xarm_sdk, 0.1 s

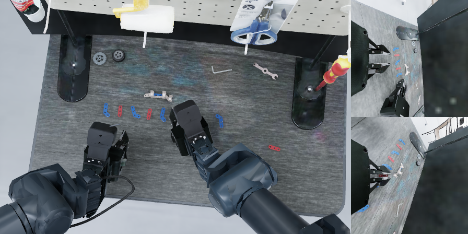R 569 36 27, 67 37 -64, 49 -87 0, 8. L 487 173 85, 69 -11 -71, -16 -99 0, 26. Camera 258 17 1245, 24 2 -97, 9 -100 0
right.set_servo_cartesian([569.0, 36.4, 27.2, 179.8, -50.4, 29.2])
right.set_gripper_position(67)
left.set_servo_cartesian([487.0, 172.8, 84.8, 179.7, -44.6, -8.8])
left.set_gripper_position(205)

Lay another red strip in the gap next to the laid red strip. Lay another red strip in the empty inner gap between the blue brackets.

right.set_servo_cartesian([566.0, 36.7, 18.5, 179.7, -50.0, 29.4])
right.set_gripper_position(31)
left.set_servo_cartesian([487.0, 172.8, 84.7, 179.7, -44.6, -8.8])
left.set_gripper_position(204)
